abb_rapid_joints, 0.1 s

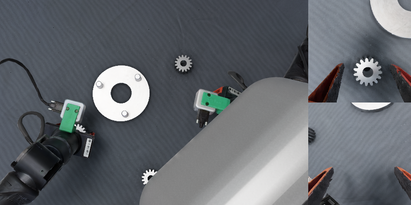R joints -18 134 -22 -86 -90 68, 182 -114 60, 37 39 -84, 52 -84 -16, 90. L joints -12 141 -60 40 67 -26, 373 123 31, 19 -30 -94, -86 -50 -1, 67. Camera 198 42 921, 11 -11 -99, -70 -71 0
T_ROB_R: MoveAbsJ [-18.1,134.4,-21.7,-85.8,-90.2,67.9], vmax, fine, tool0;
T_ROB_R: g_MoveTo 90.0;
T_ROB_L: MoveAbsJ [-11.8,140.8,-59.6,40.4,66.7,-25.9], vmax, fine, tool0;
T_ROB_L: g_MoveTo 67.1;

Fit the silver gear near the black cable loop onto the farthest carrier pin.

T_ROB_L: MoveAbsJ [-10.2,140.8,-60.6,41.7,65.9,-25.8], vmax, fine, tool0;
T_ROB_L: g_MoveTo 66.9;
